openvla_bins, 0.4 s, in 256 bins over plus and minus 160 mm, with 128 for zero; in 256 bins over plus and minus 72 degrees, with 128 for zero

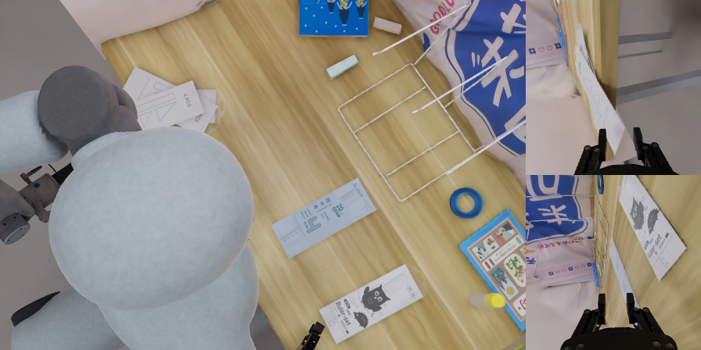R 103 310 1114, 52 -75 40, -15 39 91, 26. L -343 -57 1245, 67 -57 48, -28 40 87, 33. Camera 1235, 0 -16 -99

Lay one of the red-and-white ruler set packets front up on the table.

128 128 128 128 128 128 94 144 114 137 129 129 128 119
